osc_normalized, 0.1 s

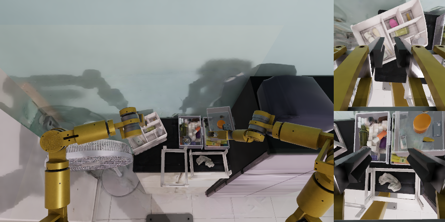R 502 -229 233, 41 15 -90, 4 -99 -15, 61. L 547 186 253, 31 0 -95, 8 -100 3, 17. Camera 57 56 1273, 50 -2 -87, -1 -100 1

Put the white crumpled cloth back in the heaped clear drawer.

[0.000, 0.000, 0.000, 0.000, 0.000, 0.000, -0.45, 0.000, 0.000, 0.000, 0.000, 0.000, 0.000, 0.64]
